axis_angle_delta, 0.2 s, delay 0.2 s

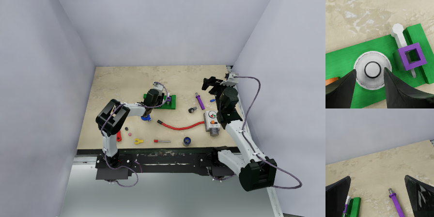R 365 -268 308, 100 -2 -1, -2 -96 -28, 88. L 414 35 48, 78 -34 -52, -40 -92 0, 44. Camera -163 8 966, 48 0 -88, -1 -100 -1

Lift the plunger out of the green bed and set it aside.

right position: 0.0 0.0 0.0
left position: 0.3 -0.5 0.2; rotation: -0.78 -0.37 -0.50 1.0; gripper: 4.3
